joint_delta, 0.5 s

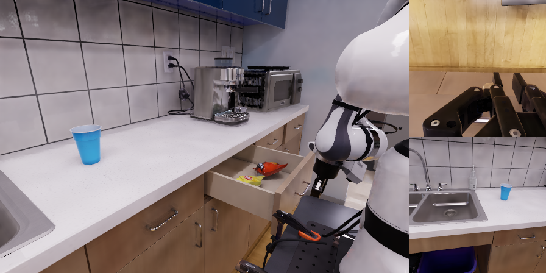R joints -88 41 9 -141 -36 184 -44, 170 -397 43, 14 0 -99, 4 100 0, 20. Camera 87 394 508, 55 -78 -31, -82 -58 0

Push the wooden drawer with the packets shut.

R533506507519511489526499
